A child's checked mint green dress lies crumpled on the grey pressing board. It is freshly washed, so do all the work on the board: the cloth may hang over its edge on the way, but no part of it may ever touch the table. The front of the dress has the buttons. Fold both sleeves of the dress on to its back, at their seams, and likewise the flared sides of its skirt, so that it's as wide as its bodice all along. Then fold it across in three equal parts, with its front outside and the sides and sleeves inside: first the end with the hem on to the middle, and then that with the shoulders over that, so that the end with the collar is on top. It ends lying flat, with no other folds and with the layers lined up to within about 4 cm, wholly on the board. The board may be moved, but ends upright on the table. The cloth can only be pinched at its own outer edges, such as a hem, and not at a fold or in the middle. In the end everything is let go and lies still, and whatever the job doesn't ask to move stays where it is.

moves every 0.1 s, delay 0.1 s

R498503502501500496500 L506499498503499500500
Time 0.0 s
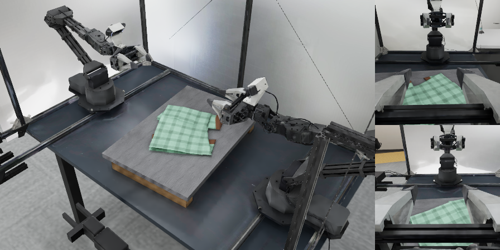C539 R519663496422496562562499578062 L459667555575498434433495425062

R496506504502500492500 L511499496507499501500
R494509509504501486500 L521496493512498502500
R493509512505502483500 L527493491515497502500
R492509514506501481495 L532493489516497502500
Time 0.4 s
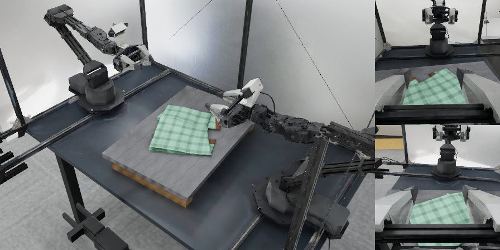C539 R517669497421507561560486579062 L465667553576508436435504424062

R492509513506500480495 L533494489517498503500
R493509514507500479495 L534494489516498503494
R494509514507499479500 L534495491516498503494
R494509513506498480500 L534496491516499503494
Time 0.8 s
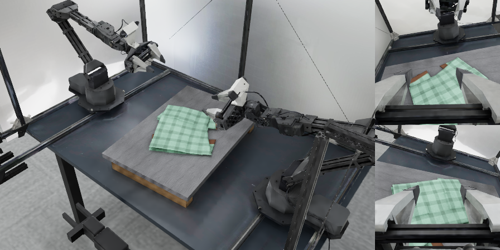C539 R514675501425525561552465578057 L476667550577525441437518425057

R495509512506497480500 L533497492516500504500
R496509512506496480495 L533498492515501504500
R496509511505495481495 L533499493513501505500
R497509511503495482495 L532500494512501506500
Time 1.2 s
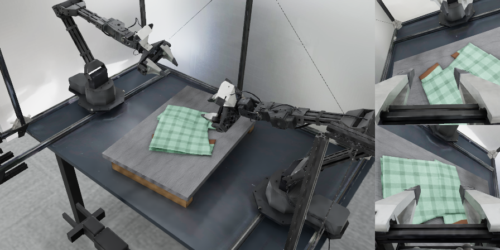C539 R512683504431541559533445577052 L488669547574542448435531431054

R497508510502495483500 L532500494512501506500
R498508510502495483500 L532500495512502506494
R499508510502494482500 L531502495513503506494
R501508510503493482500 L530503496512504506495
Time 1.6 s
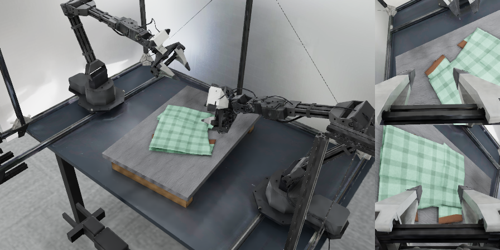C539 R512690506439557554510437577050 L499673545568558456429536439049

R502508509503493482500 L529503496511504506500
R502507508502491483494 L527505497509506507500
R502506507501489484494 L525505496508507507500
R504505506499488486494 L521507498505509507495
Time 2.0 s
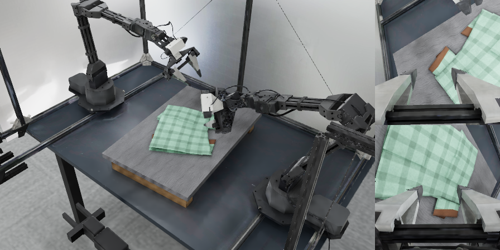C539 R513696507448571548482436575045 L509679544558571461421538451047

R505505504497488487500 L518509498503510507495
R505504503496487488500 L516510499501510507495
R505503503496486489500 L515510499500510507500
R506503503496486489500 L515509498500511507500
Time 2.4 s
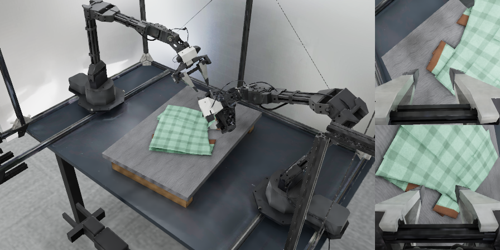C539 R515701507455582534456446571042 L515687544544580459412531465041

R506503503496486488500 L515509498500511507500
R505503502497486488494 L515508498500512507500
R505504503497485488494 L515508498501512507500
R506504503497485487494 L515508498501511507494
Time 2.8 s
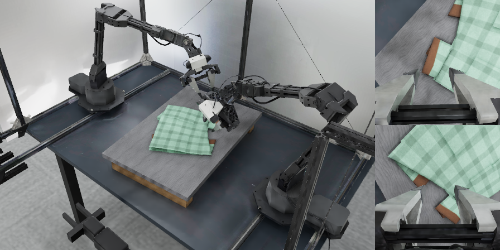C539 R517706507464591521433459563037 L520696545528586457404521480041

R507504504497485487500 L515507498501511507494
R507504503497485487500 L515507498501512507495
R507505503497485487500 L515507499501512507500
R506503503498485487495 L515505499501512506500
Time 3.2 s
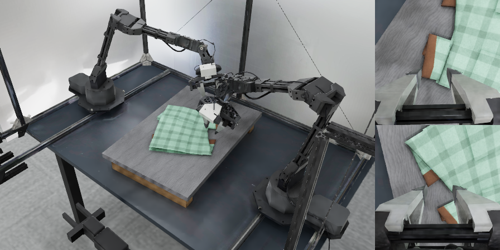C539 R520710507479597510416477549035 L526705545511590458401509495034

R506502503499486488495 L513503498500511505500
R503499502499489492500 L510497497500508503500
R501498502499492494500 L509493497499506502495
R501497502500493495500 L508491497499506501495
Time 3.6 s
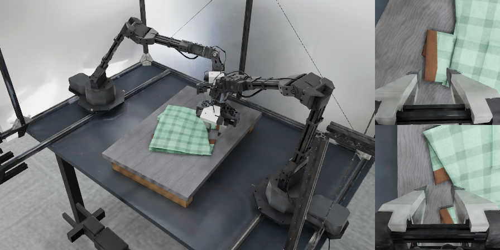C539 R523714508491600504407490537030 L530711545498592460400501506032

R501496501500493496500 L507491498499505501500
R500495501501494497500 L506489498499505500500
R499495502501495497500 L505488498499504499500
R499495502501495497500 L506487498499504499500
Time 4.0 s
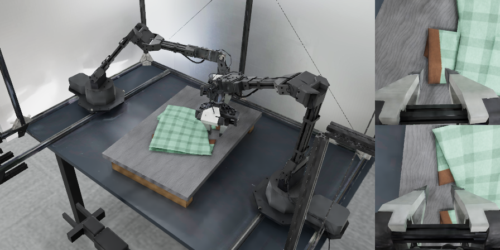C539 R524715508498600502404497529030 L532715545492592461401496511029

R499495501500495497500 L505488498499504499500
R500495502500496498500 L505487499499504499500
R499493502 L504484499499502498500
R498492502 L502481498498501497500
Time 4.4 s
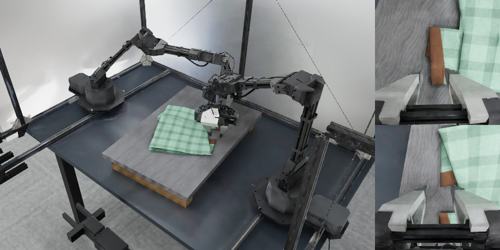C539 R525716508502600500403502524030 L533717545488592463401493515029

R498492501 L502481498498501497500
R498491501 L501480498498500497500
R498491501 L501480497498500497500
R498492501 L501482498498500497500
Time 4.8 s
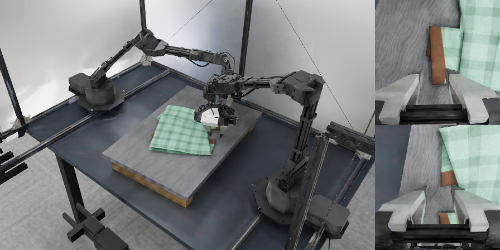C539 R524716508502600500403502524030 L533716544488592462401494515029

R498494501 L501483498498500497500
R499496500 L501486499
R499497500 L500491499
L500495500
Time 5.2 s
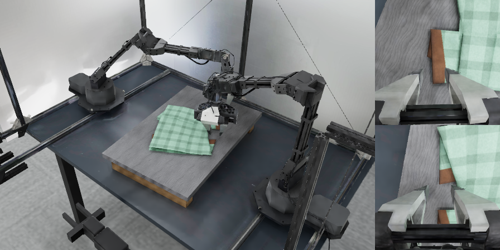C539 R524714508501600501403501524030 L534713544490592461401496515029

hold
hold
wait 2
R499506499500501500492 L499506498
R498510499500503500492 L498511496501498500500
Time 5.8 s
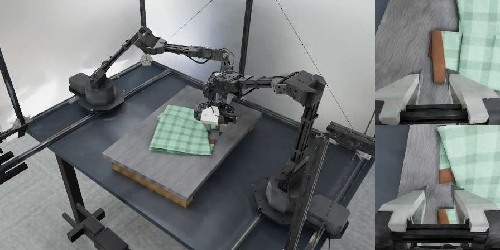C539 R524714508501600502403500524027 L534712544491591461401497515029

R497514498500503500492 L497515496
R499519496499504499495 L496516495501498501500
R501516496498503498500 L495512495
R502515496498502498500 L496512495
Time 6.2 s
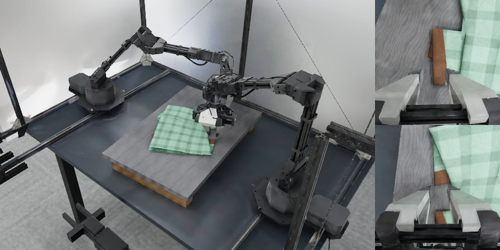C539 R522717508499600503404498527019 L533716544492592461401497513029

R503515497 L497512496
R504516497 L497513497
R504513497 L496512497
R504513496 L496512497
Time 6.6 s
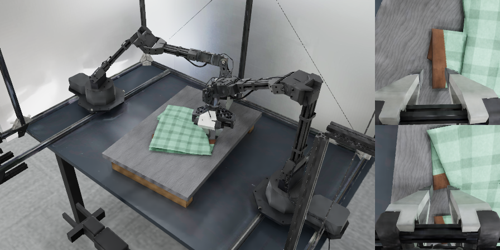C539 R522719508499600503404499527019 L533718544492592461401497512029

R504514497 L496512496
R504515497 L497513496
R504513497 L497512497
R504510497 L496510496
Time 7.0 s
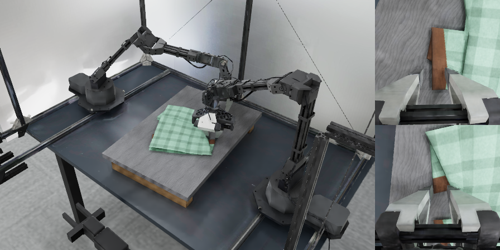C539 R522721508499600503404499527019 L533720544493592461401497512029

R504508497 L496509496
R505508496 L497508496
R505508496 L496508496
R503506498 L497508497
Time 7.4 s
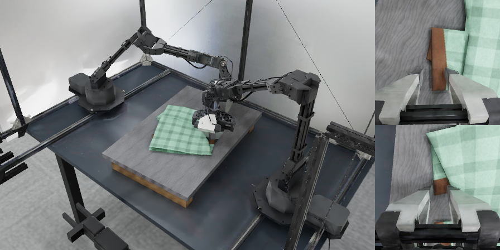C539 R522723508500600502404500528019 L533720543492592461401497512029

R502503499 L498508498
R501502499 L499506500
R501501500 L499506501
L499504501
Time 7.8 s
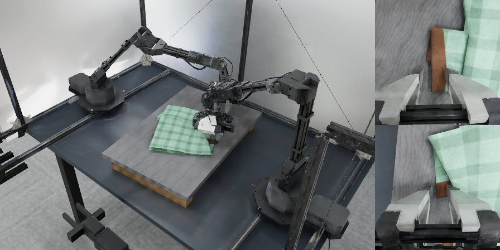C539 R523724507501600501404500528019 L532722543492592461401496513029

L500502500
L500502500
hold
hold
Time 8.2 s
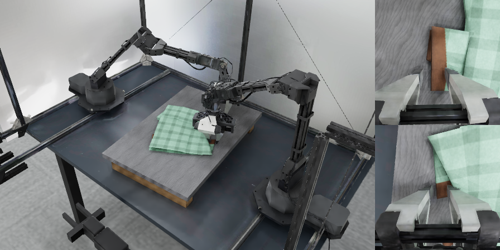C539 R523724507501600501404500528019 L532722543492592461401496513029

hold
hold
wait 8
R499502498 L499503501
R498505497 L499504501
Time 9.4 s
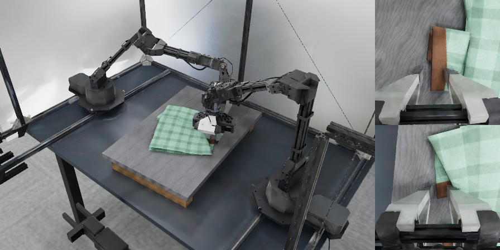C539 R523724508501600502404500528019 L533722543492592461401496513029

R498504498 L499504501
R499504497 L499504501
R500504497 L499503501
R501504497 L498504501
